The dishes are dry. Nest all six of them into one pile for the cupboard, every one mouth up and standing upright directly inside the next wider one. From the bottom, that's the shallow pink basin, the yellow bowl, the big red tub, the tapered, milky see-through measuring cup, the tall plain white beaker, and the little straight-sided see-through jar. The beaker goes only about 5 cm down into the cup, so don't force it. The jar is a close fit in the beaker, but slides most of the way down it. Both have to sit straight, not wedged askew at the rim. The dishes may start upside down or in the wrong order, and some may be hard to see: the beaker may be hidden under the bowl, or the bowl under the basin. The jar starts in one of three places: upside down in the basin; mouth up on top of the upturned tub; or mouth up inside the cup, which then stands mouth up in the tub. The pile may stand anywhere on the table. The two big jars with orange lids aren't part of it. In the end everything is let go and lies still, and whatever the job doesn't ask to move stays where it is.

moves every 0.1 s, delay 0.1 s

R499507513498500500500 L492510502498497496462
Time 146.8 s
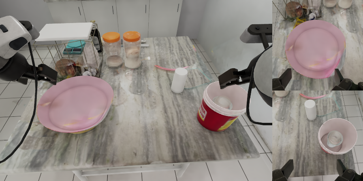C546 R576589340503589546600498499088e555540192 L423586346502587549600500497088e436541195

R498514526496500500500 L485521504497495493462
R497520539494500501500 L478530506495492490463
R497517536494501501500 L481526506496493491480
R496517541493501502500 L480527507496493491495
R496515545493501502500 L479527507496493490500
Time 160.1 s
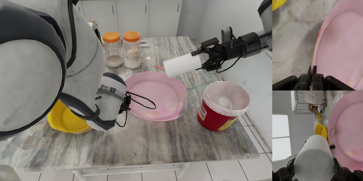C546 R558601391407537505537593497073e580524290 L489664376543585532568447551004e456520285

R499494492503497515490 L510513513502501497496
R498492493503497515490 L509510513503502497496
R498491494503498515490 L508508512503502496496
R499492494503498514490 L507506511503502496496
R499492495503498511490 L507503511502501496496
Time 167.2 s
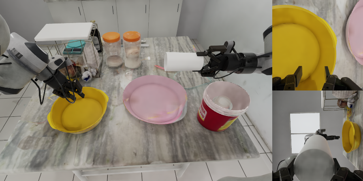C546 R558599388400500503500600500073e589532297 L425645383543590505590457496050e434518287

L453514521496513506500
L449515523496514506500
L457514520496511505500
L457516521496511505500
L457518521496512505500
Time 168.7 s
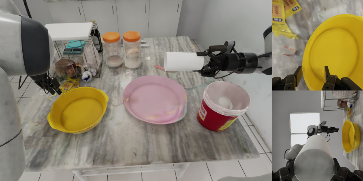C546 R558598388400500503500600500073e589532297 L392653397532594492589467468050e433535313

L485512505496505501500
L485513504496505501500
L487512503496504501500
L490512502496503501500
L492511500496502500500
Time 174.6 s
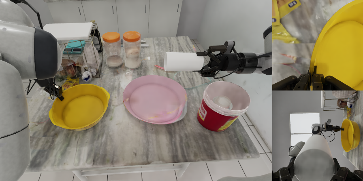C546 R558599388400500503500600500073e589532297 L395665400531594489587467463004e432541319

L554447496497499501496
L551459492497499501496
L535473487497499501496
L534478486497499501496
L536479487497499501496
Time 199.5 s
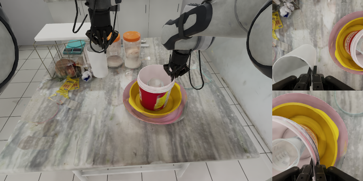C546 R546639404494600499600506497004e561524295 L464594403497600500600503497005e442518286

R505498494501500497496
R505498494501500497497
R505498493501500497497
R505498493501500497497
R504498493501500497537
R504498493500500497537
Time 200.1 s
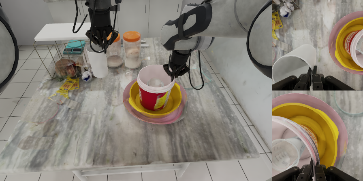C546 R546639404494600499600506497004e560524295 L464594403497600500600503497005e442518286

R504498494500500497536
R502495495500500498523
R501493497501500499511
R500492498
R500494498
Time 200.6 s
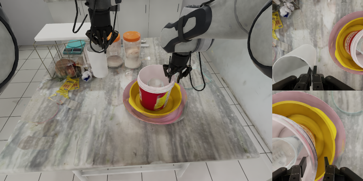C546 R547640403497600499600503497040e560523294 L464594403497600500600503497005e442518286

R500497499
hold
hold
R500502501
R500502501
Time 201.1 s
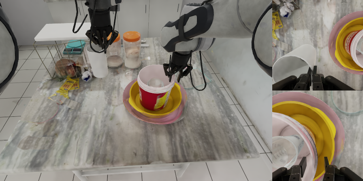C546 R548638402497600500600503497040e560522291 L464594403497600500600503497005e442518286

R501477502
R501453502
R494432502
R486419502499500499500
R471442502499500499464
R460472503499500499464
R455500504499500499466
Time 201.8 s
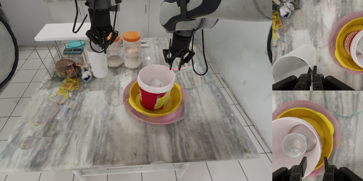C546 R543617402498600501600502496030e559519286 L464594403497600500600503497005e442518286

R466512504498500499482
R474519506
R481521508
R484522510
R485520510
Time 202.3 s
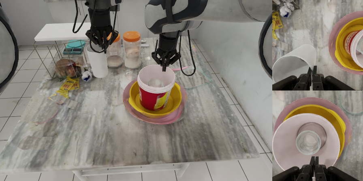C546 R531620401500600500600500496004e556520287 L464594403497600500600503497005e442518286

R486518509
R488514509
R490512508
R491511508
R491511508
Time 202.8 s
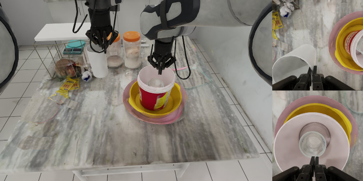C546 R527624401500600500600500496004e555521289 L464594403497600500600503497005e442518286

R490511507
R492510507
R494508507
R496507507
R497506507
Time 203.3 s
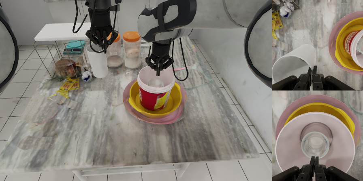C546 R525626402500600500600500496004e555522290 L464594403497600500600503497005e442518286

R497505507
R497505507
R497505506
R498503505
R499501505
R500498504
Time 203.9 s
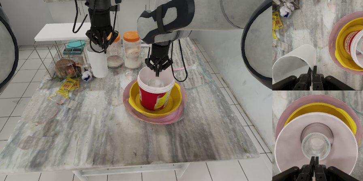C546 R525628402499600500600501496004e555522292 L464594403497600500600503497005e442518286

R500497503
R500498501
hold
R501500498
R501500498
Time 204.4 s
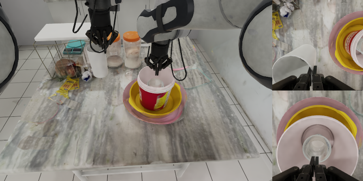C546 R524628404499600501600501496004e555523292 L464594403497600500600503497005e442518286

R501500498
R501500498
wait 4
R500514501
R500529502
R500530503
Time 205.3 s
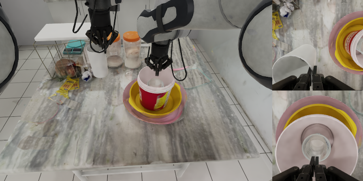C546 R525629403500600499600500496004e555523293 L464594403497600500600503497005e442518286

R499535504
R500535503
R500530502
R500527501
R500521500
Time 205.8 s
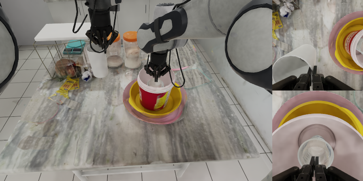C546 R525640405500600498600500496004e554526298 L464594403497600500600503497005e442518286

R500517500
R500511499
R500506498
R501502498
R501499498
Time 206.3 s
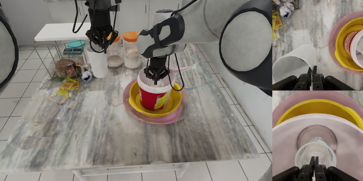C546 R524645405500600498600500496004e554528301 L464594403497600500600503497005e442518286

R501499498502500499540
R501499498502500499540
R500499498502500500540
R500499498502500500540
R501499498502500500540
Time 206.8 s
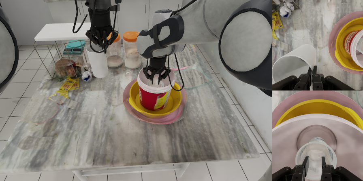C546 R524645405500600498600500497032e554528301 L464594403497600500600503497005e442518286

R501500497501500500540
R501499496501500500540
R501499496501500500540
R501499496501500500540
R501499496501500500540
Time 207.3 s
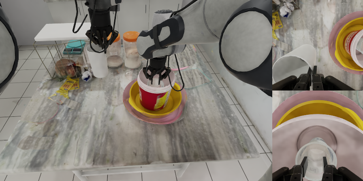C546 R524645406500600500600500497035e554528300 L464594403497600500600503497005e442518286

R501499497500500500540
R501499498500500500540
R501491499499500500540
R500483500500500500540
R500476500500500500540
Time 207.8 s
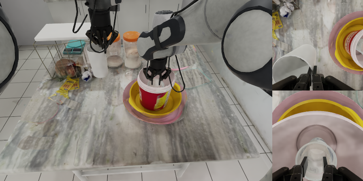C546 R524645405500600500600500497035e554527299 L464594403497600500600503497005e442518286

R500470500499500500540
R500476499499500500540
R499484500498500501540
R498492501498500501540
R497497502498500501540
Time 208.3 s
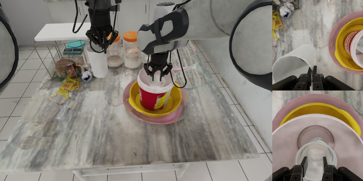C546 R525638404501600501600499497035e554525296 L464594403497600500600503497005e442518286

R497498502498500501540
R497498502498500501540
R497498503498500502540
R496498504499500502540
R496499505499500502540
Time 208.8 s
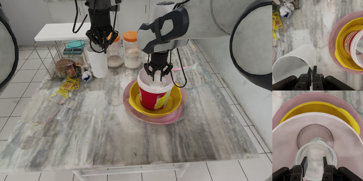C546 R526637404502600500600498497035e554525296 L464594403497600500600503497005e442518286

R496501504499500502540
R496503503499500502540
R496504502500500502540
R497504502500499501540
R498502501500499501540
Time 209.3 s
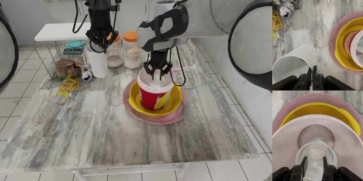C546 R525637405501600499600499496035e554525296 L464594403497600500600503497005e442518286

R499500501501499501540
R500499501501499500540
R501498501501500500540
R501498500501500500540
R501499500501500500540
R501499500501500500540
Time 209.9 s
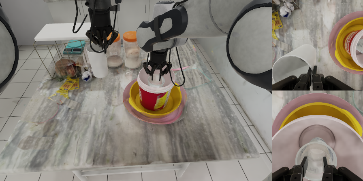C546 R524637405500600499600500496035e554525297 L464594403497600500600503497005e442518286

R501499499500500500540
R501500498500500500540
R501500498500500500540
R501500498500500500540
R501500498500500500540
R500500498500500500540 L500515500
R500500498500500500540 L500530500
R500500498500500500540 L500543499
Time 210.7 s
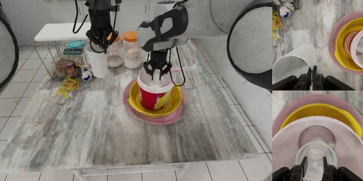C546 R524637405500600500600500497035e554525297 L464596404497600501600503497005e442518287

R500500498500500500540 L499551497498500500495
R501500498500500500540 L499552496
R501500498500500500540 L500549496
R500499498500500500540 L500548496
R500499499500500500540 L500547495
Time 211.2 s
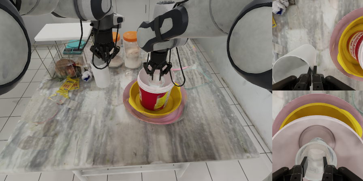C546 R524638405500600499600500497035e554525297 L464616404497600499600503497005e443520290

R500499499500500500540 L500546495
R500498499500500500540 L500546495
R500498499500500500540 L500547495
R500499499500500500540 L501545495
R500499499500500500540 L501541495
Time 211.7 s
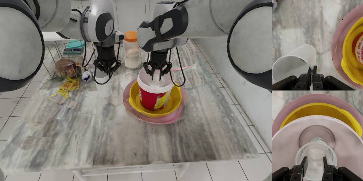C546 R524637405500600500600500497035e554525297 L464634404497600499600503496005e444522295

R500500499500500500540 L501535496
R500500500500500500540 L500528496499500500495
R500500500500500500540 L500518497
R500500500500500500540 L500514497
R500500500500500500540 L501512497
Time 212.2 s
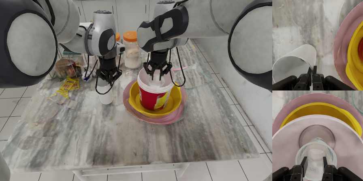C546 R524637405500600500600500497035e554525297 L464644403497600498600503496005e445524299

R500500500500500500540 L501511497
R500500500500500500540 L501511496
R500500500500500500540 L501509496
R500500500500500500540 L501508496
R500500500500500500540 L500509496
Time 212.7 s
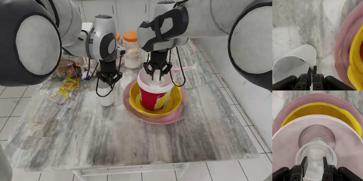C546 R524637405500600500600500497035e554525297 L464649404497600498600503496005e445526301

R500500500500500500540 L500509496
R500500500500500500540 L500508496
R500500500500500500540 L501505496
R500500500500500500540 L501503496
R500500500500500500540 L501503496
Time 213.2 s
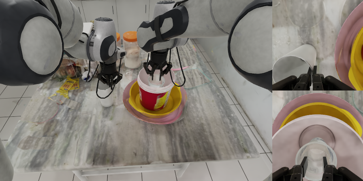C546 R524637405500600500600500497035e554525297 L464650404497600498600503496005e445526302

R500500500500500500540 L501503496
R500500500500500500540 L501503496
R500500500500500500540 L501503496
R500500500500500500540 L500502496
R500500500500500500540 L500502496
R500500500500500500540 L500502496500499500521
R500500500500500500540 L500502496500499500521
R500500500500500500540 L500502496500499500521
R500500500500500500540 L500500497500499500510
R500500500500500500540 L500498500
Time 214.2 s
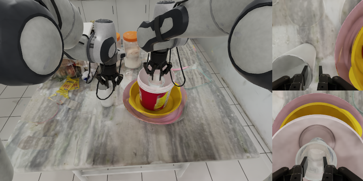C546 R524637405500600500600500497035e554525297 L465652402497600498600503496026e445526302

R500500500500500500540 L500496501
R500500500500500500540 L500496501
R500500500500500500540 L500496501
R500500500500500500540 L500496501
R500500500500500500540 L500496501
R500500500500500500540 L500497500
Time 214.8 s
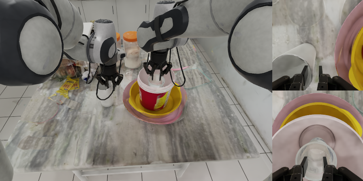C546 R524637405500600500600500497035e554525297 L465652403497600498600503497026e445526301

R500500500500500500540 L500484500
R500500500500500500540 L500470499
R500500500500500500540 L500457499498500500500
R500500500500500500540 L500463498
R500500500500500500540 L503470498495494496500
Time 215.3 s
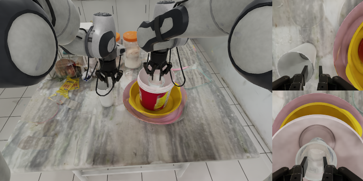C546 R524637405500600500600500497035e554525297 L465642403497600499600503497026e444524298

R500500500500500500540 L506479498491488492500
R500500500500500500540 L508485499488484490500
R500500500500500500540 L509487502486482489500
R500500500500500500540 L513490505486481489500
R500500500500500500540 L516493507486481488500
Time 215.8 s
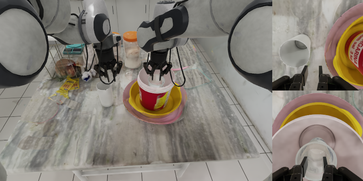C546 R524637405500600500600500497035e554525297 L468633400511599489599491514026e443523297

R500500500500500500540 L518496508486481488540
R500500500500500500540 L519497507485481488540
R500500500500500500540 L519497507485481488540
R500500500500500500540 L520496507485482488540
R500500500500500500540 L520496507485482488535
